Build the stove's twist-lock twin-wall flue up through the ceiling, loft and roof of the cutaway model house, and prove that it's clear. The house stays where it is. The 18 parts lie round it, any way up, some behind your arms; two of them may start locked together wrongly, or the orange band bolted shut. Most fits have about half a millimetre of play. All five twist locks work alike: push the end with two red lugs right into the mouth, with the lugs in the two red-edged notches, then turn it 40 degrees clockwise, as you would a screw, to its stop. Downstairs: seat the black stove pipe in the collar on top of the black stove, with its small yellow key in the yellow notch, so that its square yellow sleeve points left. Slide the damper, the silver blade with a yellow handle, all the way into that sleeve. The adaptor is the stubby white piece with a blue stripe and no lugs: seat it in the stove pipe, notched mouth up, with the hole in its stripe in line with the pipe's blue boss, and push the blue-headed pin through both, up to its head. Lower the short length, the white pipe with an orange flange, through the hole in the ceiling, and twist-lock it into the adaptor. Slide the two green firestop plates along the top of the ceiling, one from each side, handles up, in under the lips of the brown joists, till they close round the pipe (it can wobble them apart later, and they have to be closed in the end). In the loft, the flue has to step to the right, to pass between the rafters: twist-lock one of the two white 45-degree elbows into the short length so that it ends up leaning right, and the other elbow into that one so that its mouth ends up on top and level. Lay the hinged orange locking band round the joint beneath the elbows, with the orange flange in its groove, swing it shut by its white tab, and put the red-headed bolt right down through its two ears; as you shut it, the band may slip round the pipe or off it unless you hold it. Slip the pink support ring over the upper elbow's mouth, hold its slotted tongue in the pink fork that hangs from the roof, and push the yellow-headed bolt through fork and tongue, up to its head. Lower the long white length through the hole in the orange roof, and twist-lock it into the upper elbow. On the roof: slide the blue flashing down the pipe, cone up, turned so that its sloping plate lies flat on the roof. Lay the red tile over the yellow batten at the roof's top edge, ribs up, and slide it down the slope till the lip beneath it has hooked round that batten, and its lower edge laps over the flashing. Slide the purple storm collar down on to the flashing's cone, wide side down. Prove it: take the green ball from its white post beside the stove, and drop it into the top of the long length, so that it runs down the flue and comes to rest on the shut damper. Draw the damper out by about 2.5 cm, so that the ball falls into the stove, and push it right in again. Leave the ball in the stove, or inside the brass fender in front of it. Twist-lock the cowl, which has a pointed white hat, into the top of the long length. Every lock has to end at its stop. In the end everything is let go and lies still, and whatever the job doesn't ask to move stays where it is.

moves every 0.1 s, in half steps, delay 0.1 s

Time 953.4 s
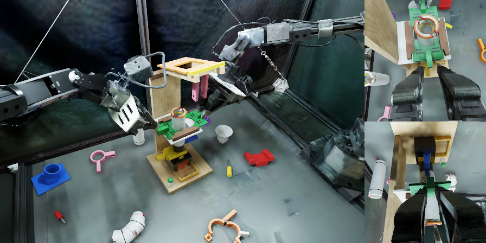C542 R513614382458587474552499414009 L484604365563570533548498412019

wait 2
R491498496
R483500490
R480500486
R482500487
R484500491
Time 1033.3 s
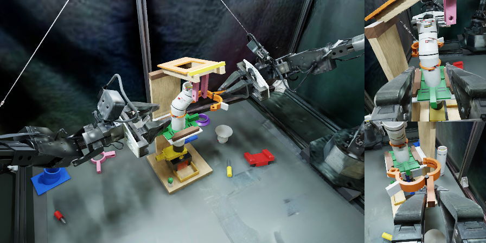C542 R526605395407528476476501597009 L490597368582498557557511419046

R495476506499502506491
R495478506
R495478506499500506491
R496482505
R497490501
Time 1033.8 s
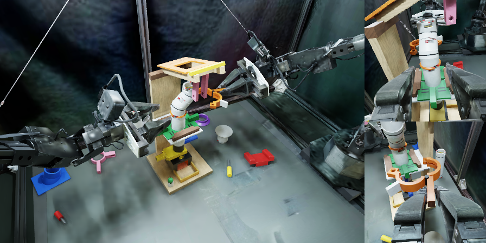C542 R526603396406526476476501597009 L490597368582498557557511419046

R499496502
hold
hold
hold
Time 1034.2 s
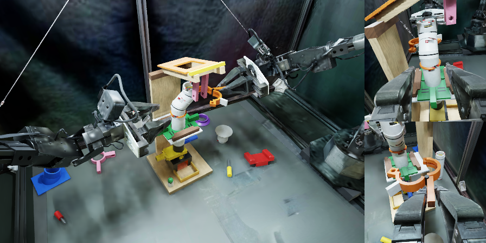C542 R526602396406526476476501597009 L490597368582498557557511419046

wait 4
R482500487
R463500474
R451504462
R448512454
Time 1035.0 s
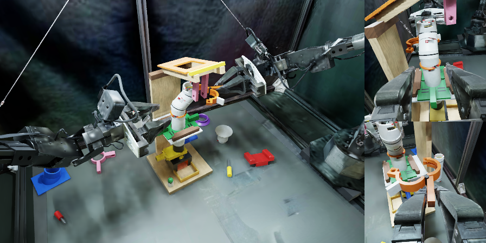C542 R521601394406525477477501597009 L490597368582498557557511419046

R450510455
R452510456
R468508465
R474506470
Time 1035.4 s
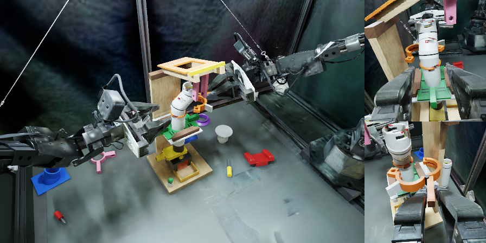C542 R514602387406525477476501597009 L490597368582498557557511419046

R475506473
R474506470
R478506470
R485508475
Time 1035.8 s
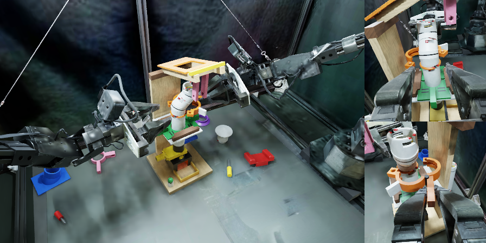C542 R510602384406525477477502597009 L490597368582498557557511419046

R489506477
R491506476
R492504474
R492506474
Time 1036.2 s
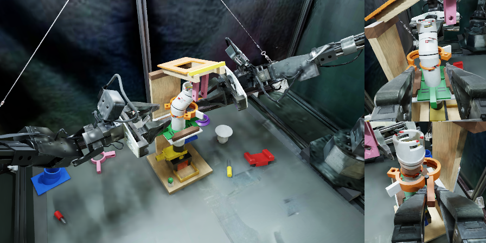C542 R509602382406525478477502597009 L490597368582498557557511419046

R494506480
R496506485
R498504490
R498506490
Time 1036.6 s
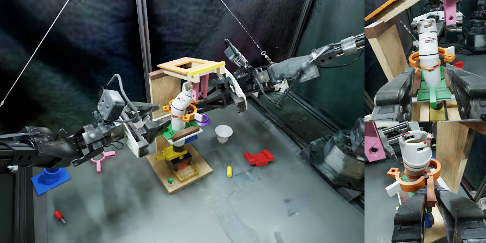C542 R508602380406525478477502597009 L490597368582498557557511419046

R497504492
R498506490
R499506493
R500504496
hold
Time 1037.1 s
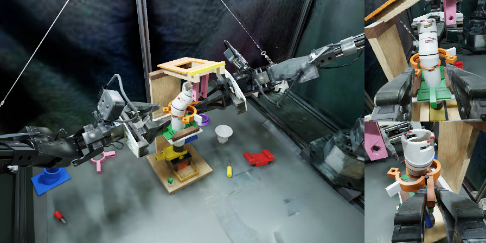C542 R508603379406526477476501597009 L490597368582498557557511419046

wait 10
R500500496
R499500493498500499491
R499500493
R498498495496500500491
hold
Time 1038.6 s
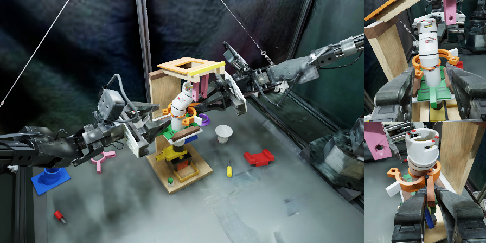C542 R508603378406526476476501597009 L490597368582498557557511419046

hold
hold
hold
hold
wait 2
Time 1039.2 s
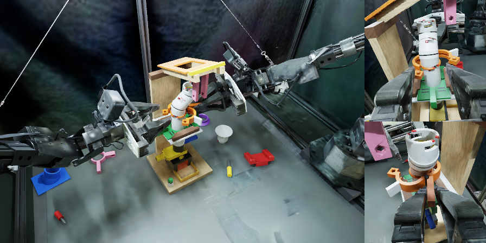C542 R508603378406525476476503597009 L490597368582498557557511419046

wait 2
R501498498
R502500496
R503498495
R503500493
R503502493
